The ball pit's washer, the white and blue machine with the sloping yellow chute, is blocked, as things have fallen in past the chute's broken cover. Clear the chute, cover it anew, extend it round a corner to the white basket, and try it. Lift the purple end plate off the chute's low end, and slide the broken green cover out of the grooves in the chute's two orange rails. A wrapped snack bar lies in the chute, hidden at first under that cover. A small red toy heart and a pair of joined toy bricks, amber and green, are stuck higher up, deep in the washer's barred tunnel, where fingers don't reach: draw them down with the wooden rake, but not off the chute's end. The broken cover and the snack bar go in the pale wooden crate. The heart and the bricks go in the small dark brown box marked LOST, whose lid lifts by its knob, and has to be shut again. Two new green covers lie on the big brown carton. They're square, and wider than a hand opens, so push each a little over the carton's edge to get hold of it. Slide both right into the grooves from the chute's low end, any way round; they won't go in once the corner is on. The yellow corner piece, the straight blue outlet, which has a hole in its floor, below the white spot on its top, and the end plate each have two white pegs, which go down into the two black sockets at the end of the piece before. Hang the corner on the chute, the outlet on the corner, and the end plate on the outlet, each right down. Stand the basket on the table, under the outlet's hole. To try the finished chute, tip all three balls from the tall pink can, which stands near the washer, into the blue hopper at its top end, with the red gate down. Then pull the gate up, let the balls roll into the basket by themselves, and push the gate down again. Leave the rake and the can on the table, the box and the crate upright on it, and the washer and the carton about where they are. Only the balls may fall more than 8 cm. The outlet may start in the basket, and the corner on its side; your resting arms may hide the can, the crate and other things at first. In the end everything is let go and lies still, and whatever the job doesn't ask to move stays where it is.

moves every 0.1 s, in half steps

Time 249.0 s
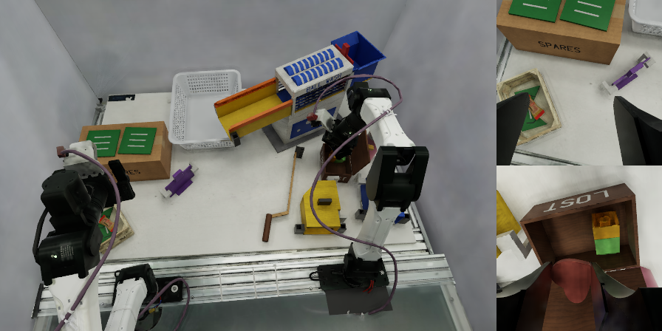C559 R574708383470595506535505593037 L414659335480543588598501522082

R495506484494498508500
R495506484494498508500
R495506484494498508500
R495506484494498506500
R493506484494498506500
R493506484494498506500
R493506484494498506500
R493506484494498506500
R493506484494498506500
R493506486494498506500
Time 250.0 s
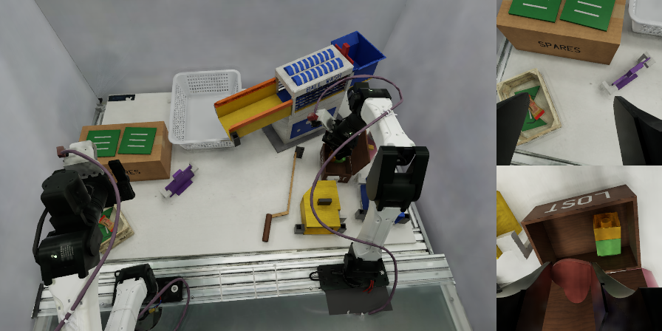C559 R574708383468595505535506594037 L414659335480543588598501522082

R495504488496498506500
R499502492
R501502492
R500500494
